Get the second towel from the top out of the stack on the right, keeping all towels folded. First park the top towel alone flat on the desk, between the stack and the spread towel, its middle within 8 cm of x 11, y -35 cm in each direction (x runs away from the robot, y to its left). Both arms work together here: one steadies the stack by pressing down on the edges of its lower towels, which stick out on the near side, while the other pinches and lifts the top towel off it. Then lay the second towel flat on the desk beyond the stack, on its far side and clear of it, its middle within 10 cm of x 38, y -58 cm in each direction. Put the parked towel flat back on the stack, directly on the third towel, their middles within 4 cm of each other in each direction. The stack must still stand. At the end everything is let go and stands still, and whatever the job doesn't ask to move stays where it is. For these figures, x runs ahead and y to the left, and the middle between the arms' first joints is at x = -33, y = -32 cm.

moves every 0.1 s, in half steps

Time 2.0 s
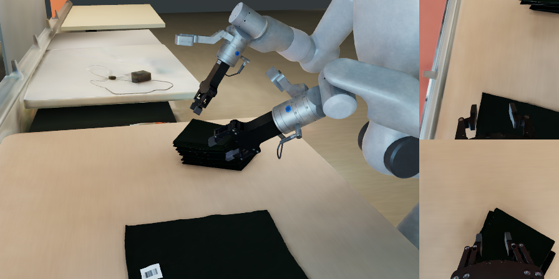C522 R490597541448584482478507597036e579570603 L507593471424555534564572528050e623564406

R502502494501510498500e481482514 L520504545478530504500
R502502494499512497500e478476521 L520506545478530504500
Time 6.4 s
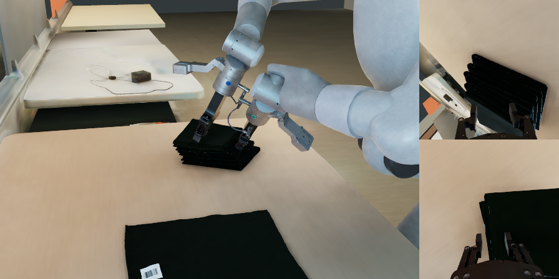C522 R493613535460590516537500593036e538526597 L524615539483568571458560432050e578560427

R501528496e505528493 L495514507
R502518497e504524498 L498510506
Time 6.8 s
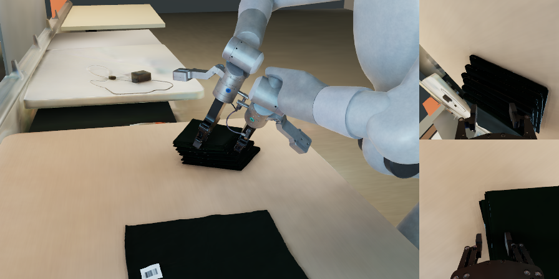C522 R493618534460590516537500593036e538530596 L523618540483568571458560432050e578561428

R501516498 L503516499
R501516498 L502514501
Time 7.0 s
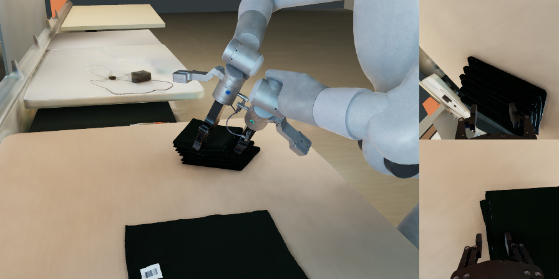C522 R493619534460590516537500593036e538530595 L523619540483568571458560432050e578561429

R501518498 L502514501
R503514499 L502512501
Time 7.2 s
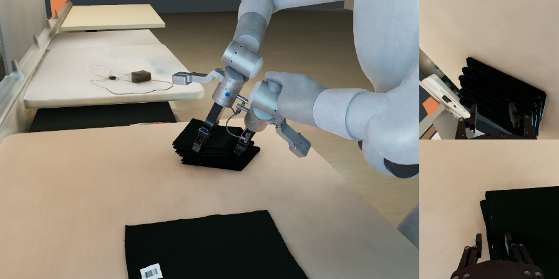C522 R493620534460590516537500593036e538531595 L523620540483568571458561432050e578561429

R504510501500500500464 L503508499
R504506501500500500465 L503504499
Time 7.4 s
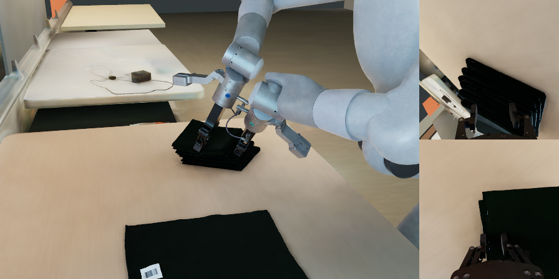C522 R493620534459590516537500593017e538531595 L523620540483568571458561432050e578561429

R503504499500500500477 L503504499
R502502501500500500492 L503504499
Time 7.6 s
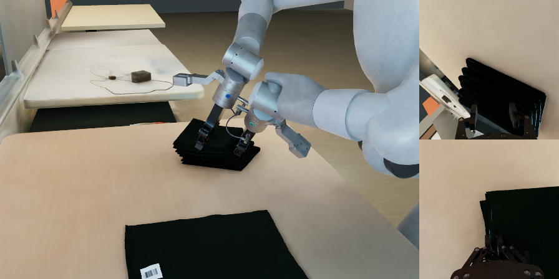C522 R493621534459590516537500593010e538531595 L523620540483568571458561432050e578561429

R502502501501500498492 L503504499
R502502501501500498492 L503504499
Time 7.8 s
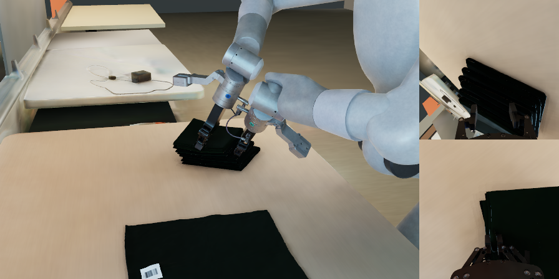C522 R493621534459590516537500593010e538531595 L523620540483568571458561432050e578561429

Re503508502 L501504498
Re503508502
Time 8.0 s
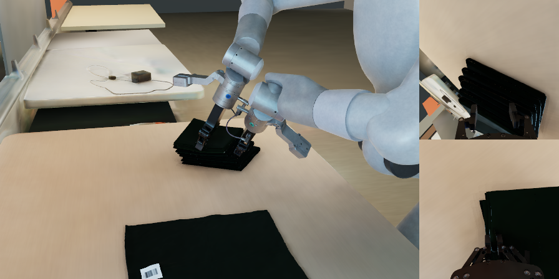C522 R493621533460590516537500593010e539532595 L523620540483568571458561432050e578561429

hold
hold
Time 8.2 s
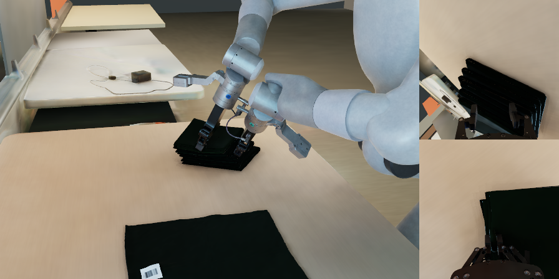C522 R493621533460590516537500593010e539532595 L523620540483568571458561432050e578561429

R498472499499498502492
R499446494496498502492
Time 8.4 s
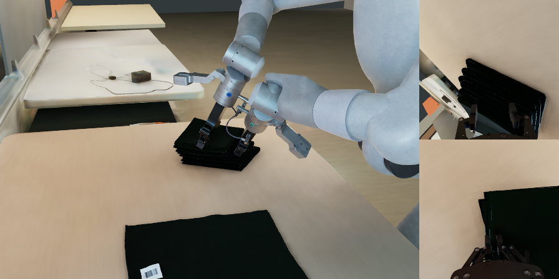C522 R494618534460590516537500593010e539531596 L523621540483568571458561432050e578561429

R494428484493496503492
R493424475492494504492
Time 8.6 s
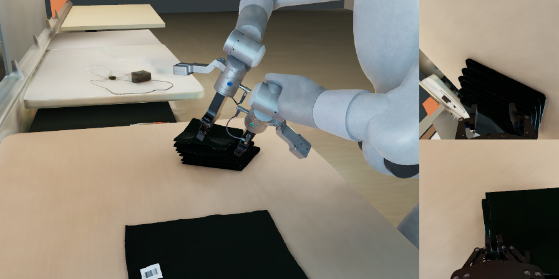C522 R494612532460590513535502594010e539528597 L523621540483568571458561432050e578561429

R493448483495496504492
R494452474491496503492
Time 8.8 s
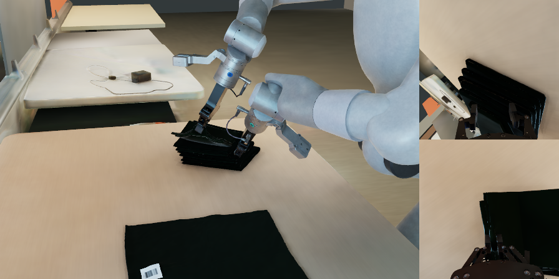C522 R493607530459590511534504594010e539526598 L523621540483568571458561432050e578561429

R495446462486494503492
R491454467488494504492
